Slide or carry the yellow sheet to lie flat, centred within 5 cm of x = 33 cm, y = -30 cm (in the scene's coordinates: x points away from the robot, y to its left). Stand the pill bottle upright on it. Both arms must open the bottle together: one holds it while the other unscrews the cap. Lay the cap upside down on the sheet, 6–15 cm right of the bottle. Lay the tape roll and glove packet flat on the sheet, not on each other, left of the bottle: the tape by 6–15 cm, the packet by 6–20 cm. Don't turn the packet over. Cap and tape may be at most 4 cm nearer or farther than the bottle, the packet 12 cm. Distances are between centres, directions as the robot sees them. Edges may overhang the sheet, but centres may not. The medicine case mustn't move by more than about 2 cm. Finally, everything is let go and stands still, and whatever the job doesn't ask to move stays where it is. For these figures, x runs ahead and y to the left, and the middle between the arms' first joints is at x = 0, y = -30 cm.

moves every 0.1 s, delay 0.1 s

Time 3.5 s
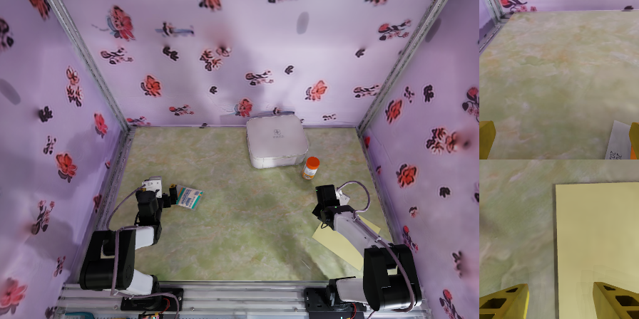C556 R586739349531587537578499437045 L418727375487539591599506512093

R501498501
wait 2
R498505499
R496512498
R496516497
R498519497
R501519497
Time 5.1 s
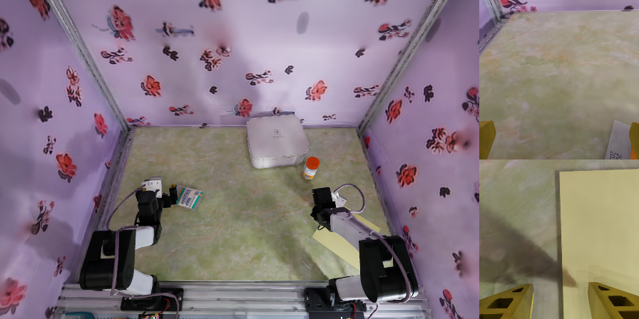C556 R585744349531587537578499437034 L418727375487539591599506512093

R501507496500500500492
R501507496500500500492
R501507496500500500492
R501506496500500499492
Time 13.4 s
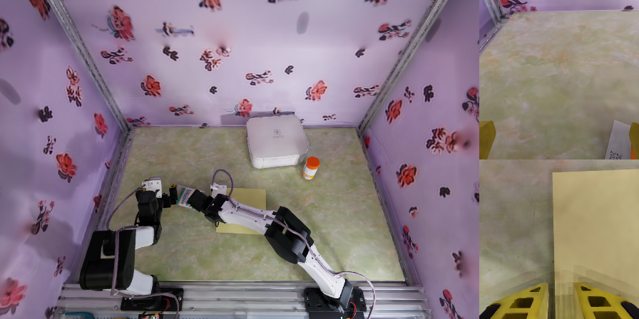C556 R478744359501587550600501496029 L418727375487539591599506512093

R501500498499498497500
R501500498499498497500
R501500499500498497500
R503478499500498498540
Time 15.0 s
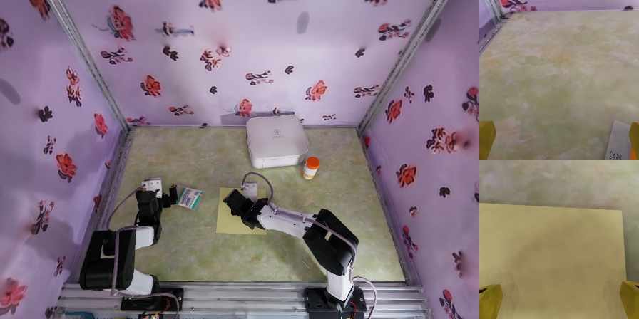C556 R512736361504577564600494502085 L418727375487539591599506512093

R537473526521499507500
R538473526521499507500
R539473525521498507500
R538472525522498507500
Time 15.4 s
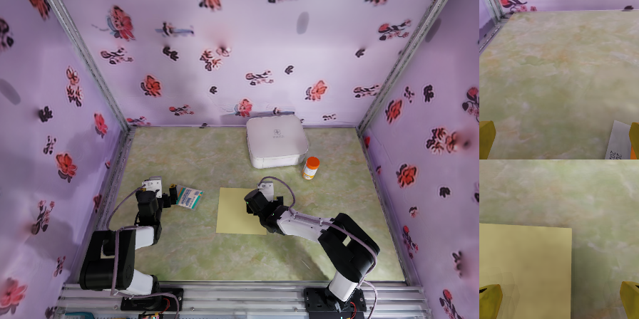C556 R527736365504569572600493501085 L418727375487539591599506512093

R536471524521497508500
R534471523521496508500
R533470523522495508500
R533470522522495508500
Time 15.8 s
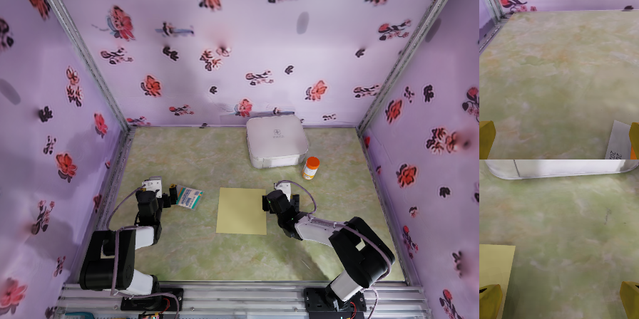C556 R542736369504561579600494500085 L418727375487539591599506512093

R533470521523494507500
R533467521523494507500
R533465521524493507500
R532466521524493507500
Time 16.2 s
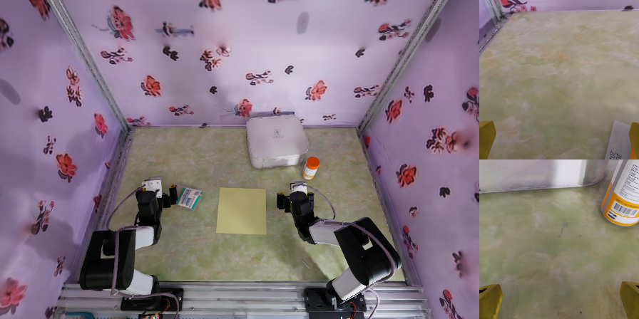C556 R557736372502552585600495500085 L418727375487539591599506512093

R529468519524493506500
R518473514520492504500
R513475511518492503500
R511473510517493503500
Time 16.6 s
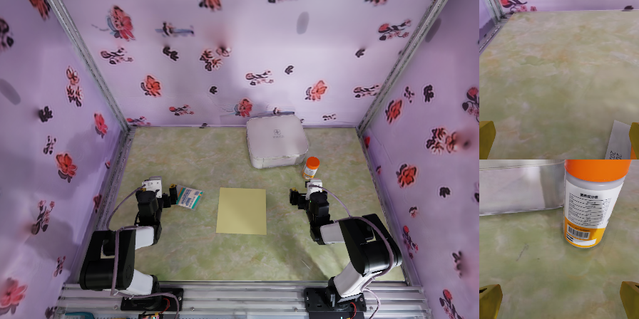C556 R568734377500541591600498501085 L418727375487539591599506512093

R513476508516494502500
R512478506515495502500
R509479504513495502500
R507479503513495502500
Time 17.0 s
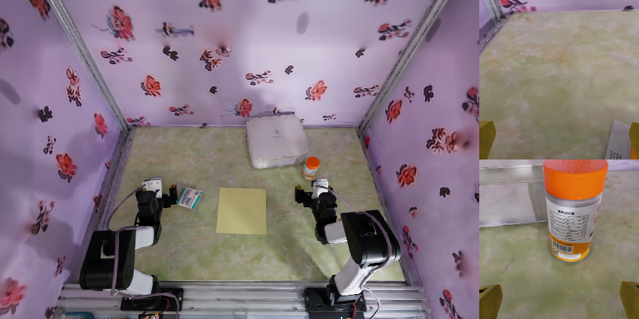C556 R572733379498536593600499502085 L418727375487539591599506512093

R506479503512496501500
R507481502511496501500
R507482501511496501500
R507482501511496501500
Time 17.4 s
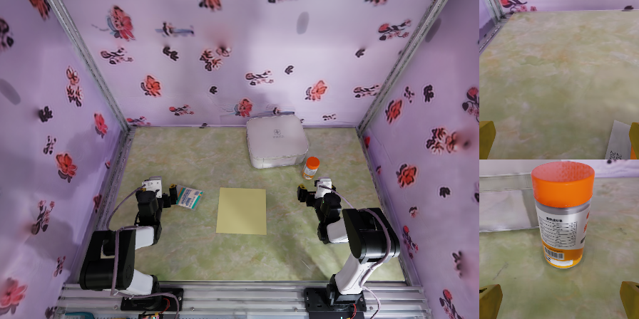C556 R575732380497532595600499503085 L418727375487539591599506512093

R504482500510497501500
R500482499509497501500
R499481499509497501500
R500483499508497500500
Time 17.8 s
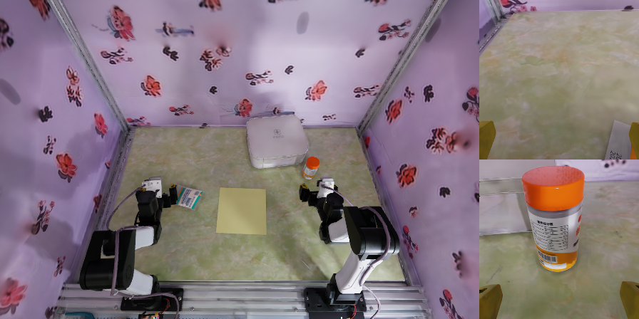C556 R576732380496530595600500504085 L418727375487539591599506512093

R500483498508497500500
R500484498508498500500
R501484498508498501500
R501484498507498501500
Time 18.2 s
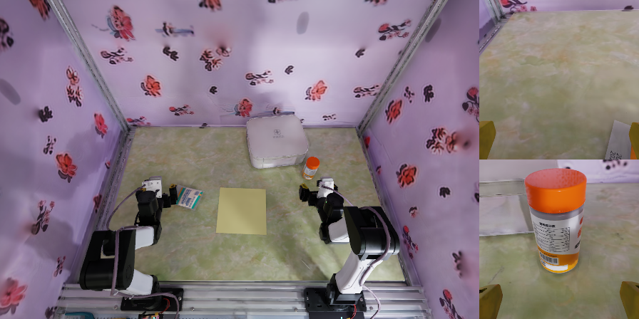C556 R576732380496530595600499505085 L418727375487539591599506512093

R501485498507498501500
R501485498507498501500
R501485498507498501500
R501485498507498501500
R501485498507499501500
R501485498507499501500
R501485499507499500500
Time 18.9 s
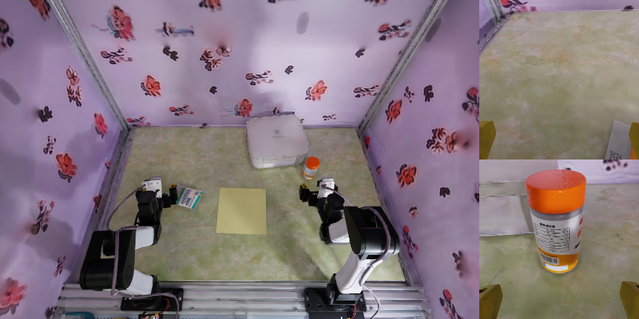C556 R576732380495530595600500505085 L418727375487539591599506512093

R500485500507499500500
R500485500506499500500
R500486499506499500500
R500486499506499500500
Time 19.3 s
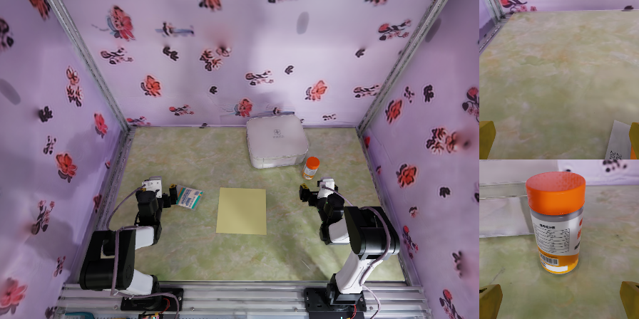C556 R576731380495529596600500505085 L418727375487539591599506512093

R500487499506499500500
R500486499506499500500
R500486499506499500500
R500486499506499500500
R500486499506499500500
R500486499506499500500
R500487500506499500500
R500487502505499500500
R501490502504499500500
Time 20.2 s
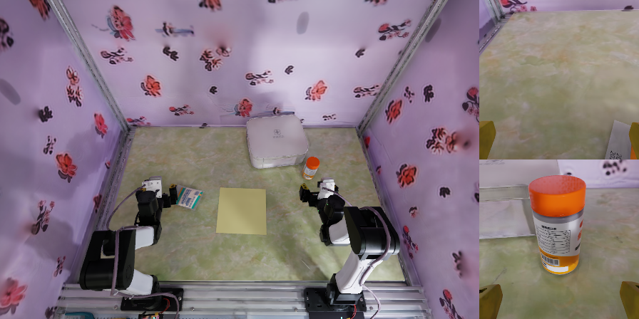C556 R576730379495526596600499506085 L418727375487539591599506512093

R501492501
R501493501
R500493501
R500494501
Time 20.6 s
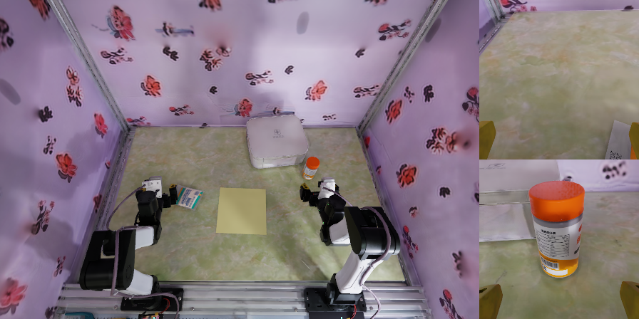C556 R576730380494526596600499506085 L418727375487539591599506512093

R498500513504500501500
R497507526505500501500
R497507525505500501500
R496503529506500501500
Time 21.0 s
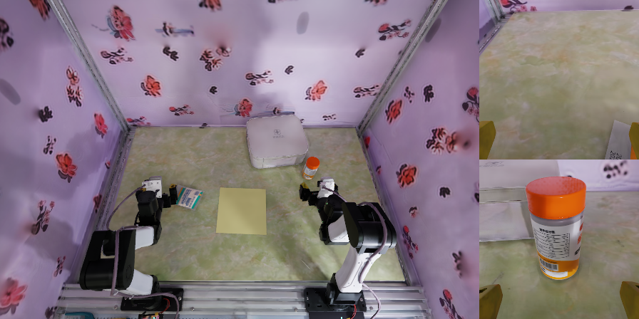C556 R576734383494526596600499506085 L418727375487539591599506512093

R496495529508500501500
R496496530508500501500
R496498527506501501500
R496498522505500501500
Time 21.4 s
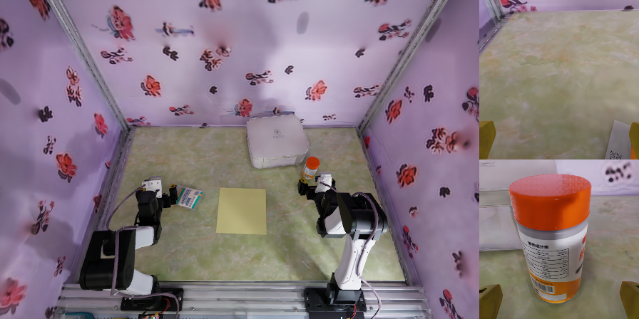C556 R576735391494521598600499506085 L418727375487539591599506512093

R495497520504500501500
R495498518504500501500
R495500516503500501500
R495500513
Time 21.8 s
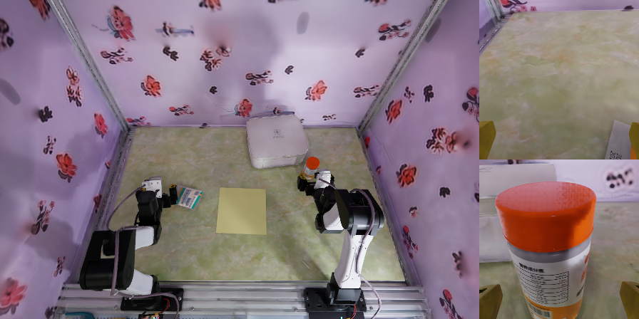C556 R576734395494518598600499506085 L418727375487539591599506512093

R495501512
R495501513
R495503513500501501500
R495503511
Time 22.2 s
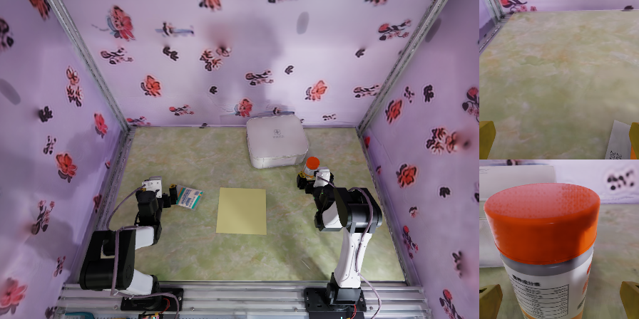C556 R576735397494517598600499506085 L418727375487539591599506512093

R495503508
R496505506
R497506505
R497505505
R497505505
R497505505
R497505505
R497505505
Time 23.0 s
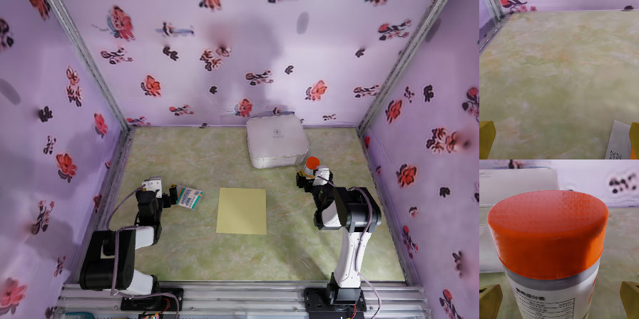C556 R575734398494516599600499507085 L418727375487539591599506512093

R498506504
R500507502
R501506501
R501503500
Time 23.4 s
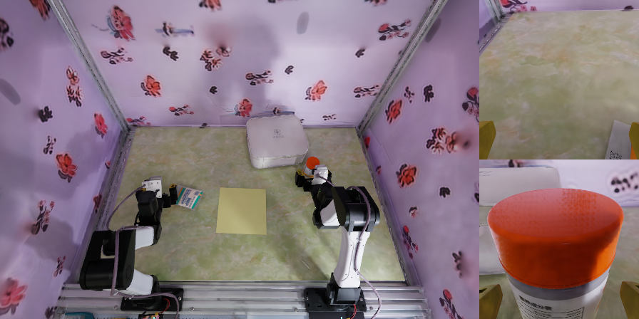C556 R575735399494517598600498506085 L418727375487539591599506512093

hold
hold
hold
R499499500500499501460
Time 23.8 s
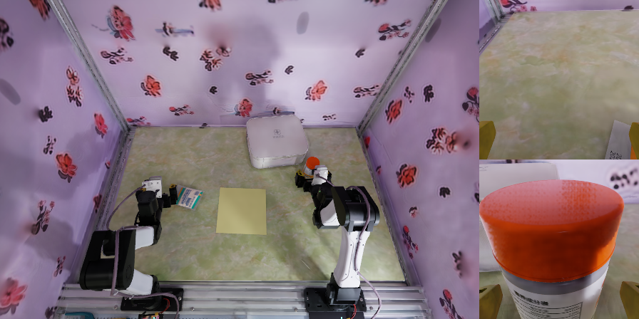C556 R575736399495518598600499506085 L418727375487539591599506512093

R499499500500499501460
R499499500501499501468
R499499500501499501483
R500499500501499500483
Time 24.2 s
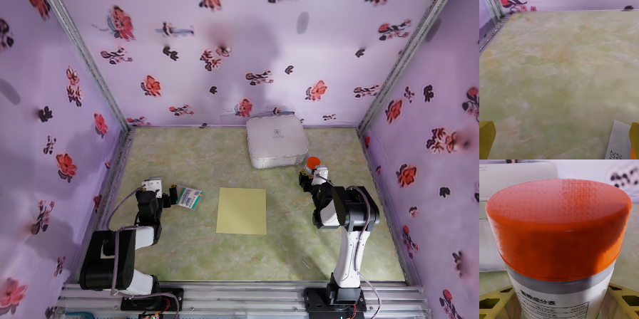C556 R575736399494518598600499506052 L418727375487539591599506512093

R500498501501499500483
R496486493
R492473486
R489464481
R479465476502497501490
R471471476504497501490
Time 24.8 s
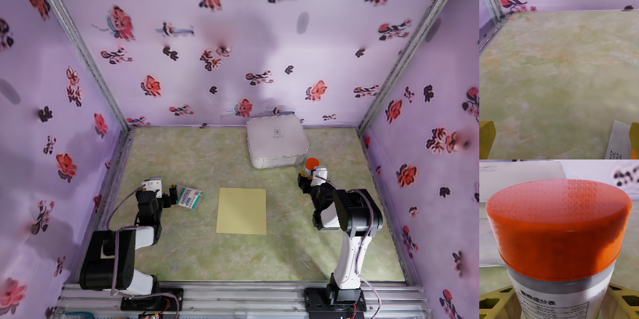C556 R571731395493520598600499508052 L418727375487539591599506512093

R466483472503496501490
R477489478
R479483480504499501490
R478476481507500501490
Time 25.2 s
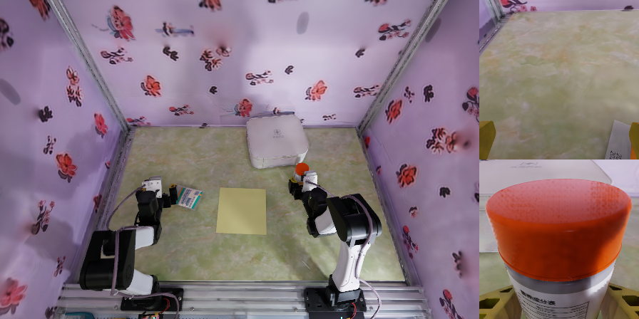C556 R560733388487524596599499513052 L418727375487539591599506512093

R472475476507499501490
R478476482508499502490
R480475483508500503490 L513495496495501499493
R479473482509501503490 L527490492490502498493
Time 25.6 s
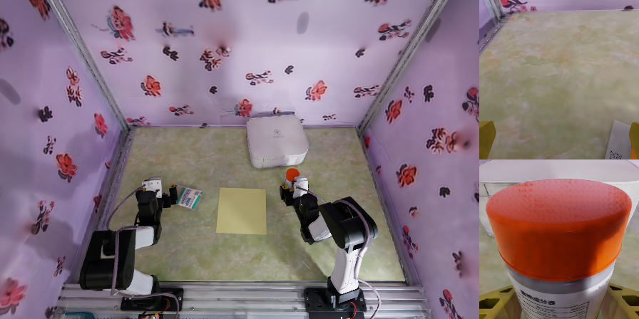C556 R550733382484526595598498517052 L418728374487540591599507511091

R473473477509500503490 L537484489486502497500
R479471483510499504490 L525483494490499497500
R482471484510500505490 L520490490486497497500
R480471483510501505490 L522499484481496497500
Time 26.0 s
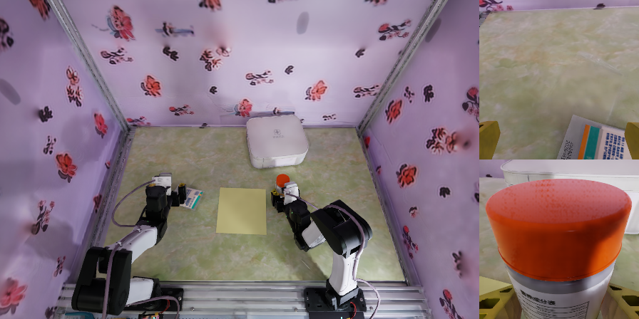C556 R541734375481526595598496521052 L430722373494548587600505505087

R473472477509500505490 L530493483479497497500
R478472483509500505490 L522490487486497498500
R482472484509501506490 L519490485485496498500
R482473483508502506490 L520493481483496499500
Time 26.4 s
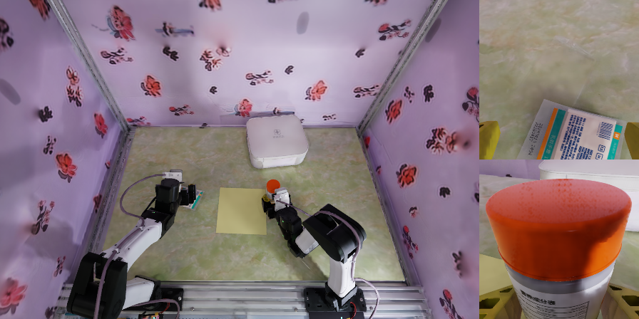C556 R531733369477525594597495525052 L440720370497561579600503502087

R475474478508501506490 L529487481481497498500
R480475483507500506490 L521489486486497499500
R483476485507501506490 L518495483484496499500
R481476485506502506490 L519501480480496500500
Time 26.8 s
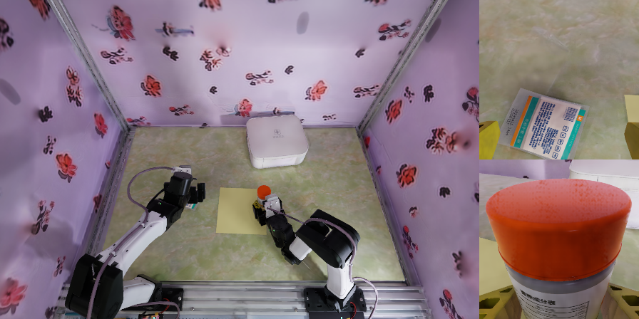C556 R521732363474524594596495528052 L451714367501570571600499500087

R474476481506501506490 L528495480479497500500
R477477486506500506490 L521494484484497500500
R479478488505501506490 L519495481483497500500
R477481487504502506490 L520498478481497500500
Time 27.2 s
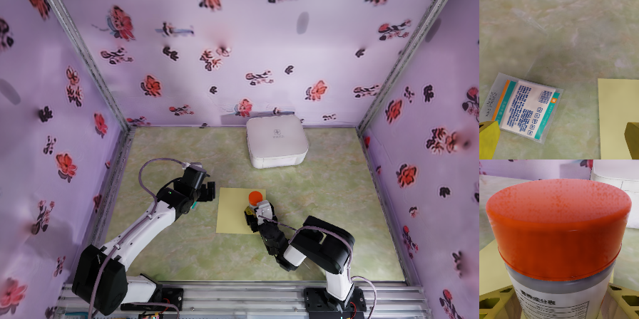C556 R513730356471521593595495531052 L460710363502579561600498499087

R471483482504501505490 L530493479479499500500
R477485486503500504490 L524496481483499499500
R487495492502502503490 L523498478482499499500
R493506496501503502490 L525501475480499499500
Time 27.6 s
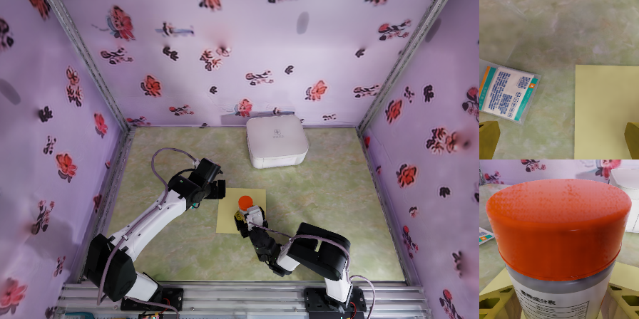C556 R503728350468518593594496533052 L471707360504587549600496499087

R491511495501502502490 L534497476478500499500
R491505495502501503490 L527499477482500499500
R494498498503501506490 L525504475481499500500
R498494503504502508490 L525507473480499501500
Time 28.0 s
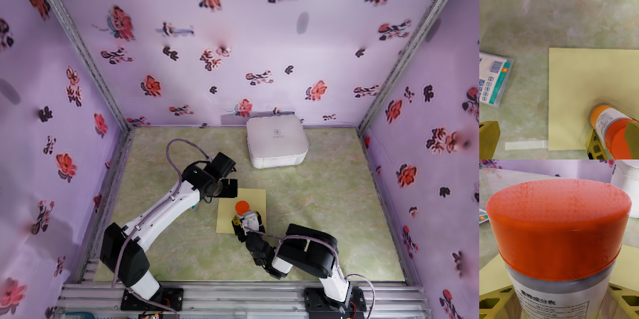C556 R501735348468521592594493534052 L481705357508592538600493497087

R499499503503502507490 L532507475480500500500
R499499502503501505490 L528507476483500500500
R500499501502501503490 L521508476484499501500
L515507479486498501500
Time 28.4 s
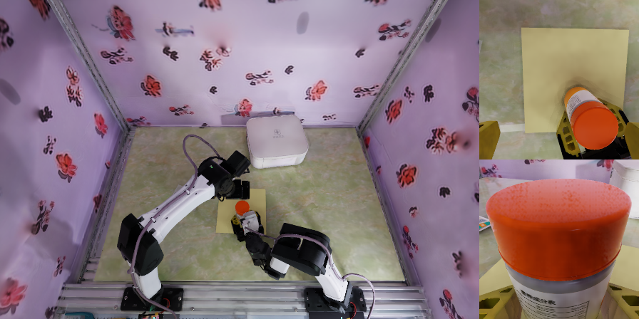C556 R501735349469517593595497532052 L492706354510596528599491496087

L515507481487499501500
L513507482488499502500
L510507483489499502500
L508506485490499502500
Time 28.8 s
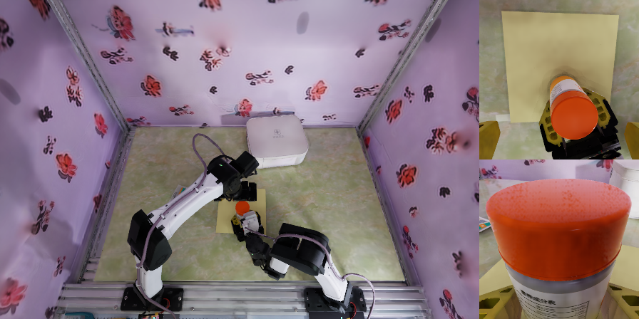C556 R501735349469517594595497532052 L498707352512597522599489496087

L505506485490499502500
L505505486491499503500
L505505486491499503500
L505506486491500503500
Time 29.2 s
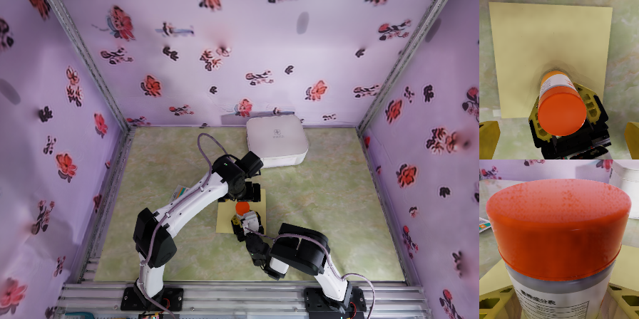C556 R501735349469517594595497532052 L501707351512598519599488497087

L502506487492500503500
L499506488492499503500
L497504488493499503500
L497504489494499503500
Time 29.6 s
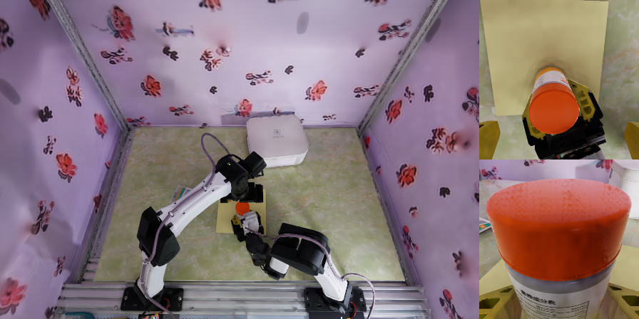C556 R501735349469517594595498532052 L502707350513598516599488497087

L497504490494499503500
L497504490494499503500
L497504490494500503500
L497504490494500503500
L497504490494500503500
L497504490494500504500
L496504490494500504500
L496504491495499503500
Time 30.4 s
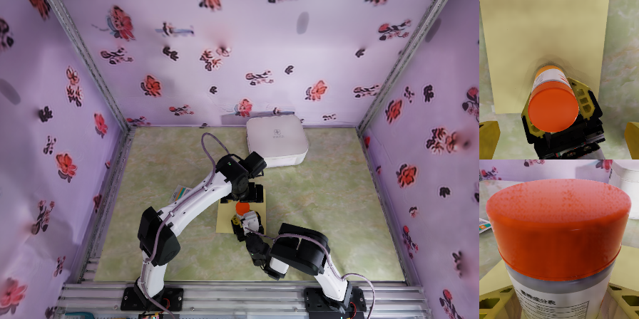C556 R501735349469517594595498532052 L503708350512598515599488497087

L496504491495499503500
L496503492496499503500
L496503492496500503500
L497503492496500502500
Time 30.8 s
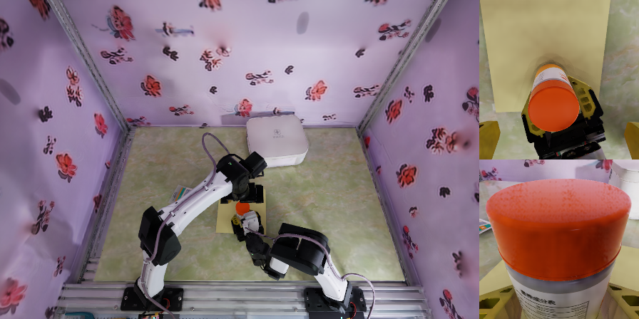C556 R501735349469516594595498532052 L502708349512598515599488497087

L497503492496500502500
L497503492496500502500
L496503493496500503500
L496503493496500503500
L497503493497500502500
L498503495497500502500
L498503495497500502500
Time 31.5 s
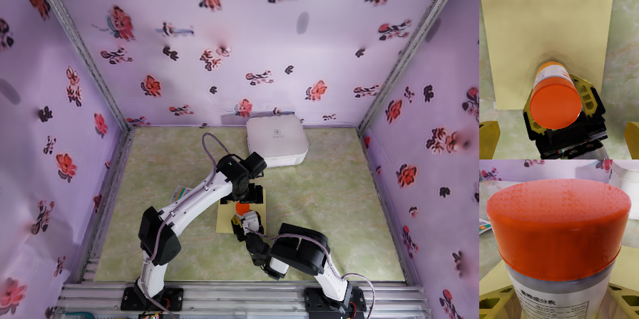C556 R501735349469516594595498532052 L502708349511598513599489497087

L498503495497500502500
L498502495497500502500
L498503495497500502500
L498513494494499505500
L499524493491499508500
L499529492490499509500
L497529492490500509500
L496523492491499508500
